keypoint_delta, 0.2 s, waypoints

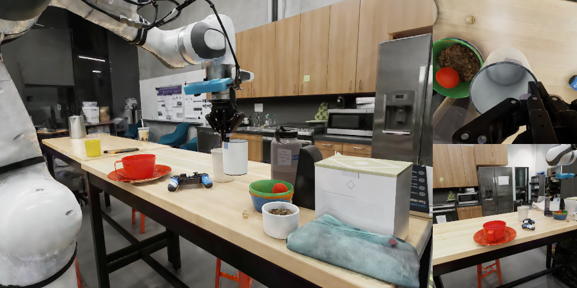R 23 111 748, 2 100 0, -78 2 62, 4. Camera 294, -1 15 99, 100 4 0

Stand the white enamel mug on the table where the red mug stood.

R494517542497499499505500494
